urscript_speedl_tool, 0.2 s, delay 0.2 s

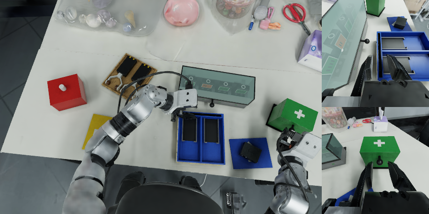R 388 612 142, 43 42 80, 88 1 -47, 32. L 105 629 215, 79 60 -6, -7 0 -100, 30. Camera 692, 0 94 35, 100 0 0

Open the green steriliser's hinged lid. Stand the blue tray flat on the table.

speedl(in_tool([-0.002, -0.003, 0.024, 0.00, 0.02, 0.01]), a=5) # right
rq_move(159) # right
speedl(in_tool([-0.016, 0.000, 0.017, 0.00, 0.01, 0.02]), a=5) # left
rq_move(165) # left
